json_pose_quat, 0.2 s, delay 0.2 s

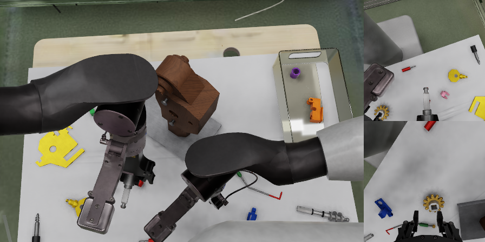R 239 6 93, 1 -3 -100, 76 64 -1, 32. L 257 159 214, -24 9 -97, 27 96 3, 22. Camera 112 64 964, 32 -1 -95, -3 -100 0
{"right": {"position": [0.239, 0.006, 0.093], "rotation": [0.010, 0.422, 0.907, -0.010], "gripper": 0.032}, "left": {"position": [0.257, 0.159, 0.214], "rotation": [0.125, -0.132, -0.983, -0.031], "gripper": 0.022}}

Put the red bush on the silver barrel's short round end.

{"right": {"position": [0.223, 0.008, 0.115], "rotation": [-0.100, 0.507, 0.856, 0.021], "gripper": 0.033}, "left": {"position": [0.256, 0.159, 0.214], "rotation": [0.124, -0.132, -0.983, -0.030], "gripper": 0.000}}
